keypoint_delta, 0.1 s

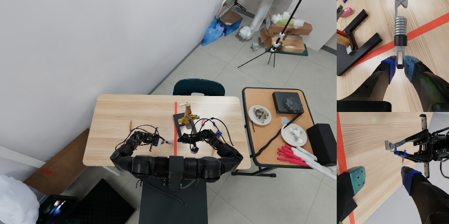R 75 1175 387, -80 60 -2, -59 -80 -12, 44. L -35 1228 405, 81 58 4, -29 45 -84, 10. Camera 1328, 0 89 46, 100 0 0

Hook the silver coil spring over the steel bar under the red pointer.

R500501499504505500498498499 L530489524492501469496507446
